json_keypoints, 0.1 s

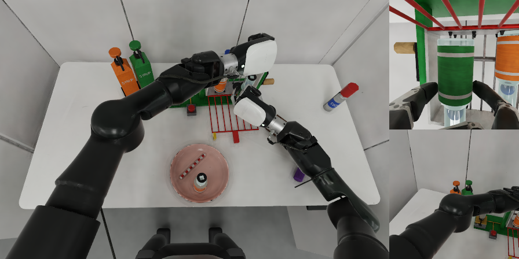R 559 -202 126, 98 -15 -12, 15 99 0, 41, tips 5 118 185, 6 182 179, 0 118 110, -25 125 117, -49 124 113. L 618 -193 234, 86 -9 -50, -10 -99 1, 27, tips 4 127 188, 4 171 184, 10 119 114, 34 124 118, 58 125 113. Camera 151 2 717, 40 -3 -92, -2 -100 3
{"right": {"points": [440.8, -184.6, 140.9, 554.0, -232.3, 126.4, 563.1, -172.4, 126.4], "thumb": [4.5, 118.1, 184.8], "index": [6.1, 181.5, 179.0], "middle": [0.3, 117.5, 110.1], "ring": [-24.8, 124.8, 116.8], "little": [-48.8, 123.8, 113.4]}, "left": {"points": [515.2, -181.5, 294.4, 615.9, -216.0, 234.2, 620.7, -169.5, 233.9], "thumb": [3.8, 126.9, 188.4], "index": [4.1, 171.0, 184.5], "middle": [9.7, 119.3, 113.7], "ring": [34.5, 124.1, 117.9], "little": [58.3, 125.3, 112.7]}}

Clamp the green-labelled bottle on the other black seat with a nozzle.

{"right": {"points": [440.8, -184.5, 140.9, 557.1, -212.3, 126.4, 560.1, -192.6, 126.4], "thumb": [4.4, 117.5, 184.9], "index": [6.2, 181.1, 178.9]}, "left": {"points": [515.9, -181.6, 294.5, 617.6, -206.7, 234.2, 620.5, -178.7, 234.0], "thumb": [3.3, 130.5, 187.1], "index": [3.8, 168.6, 183.8], "middle": [9.7, 119.3, 113.6]}}
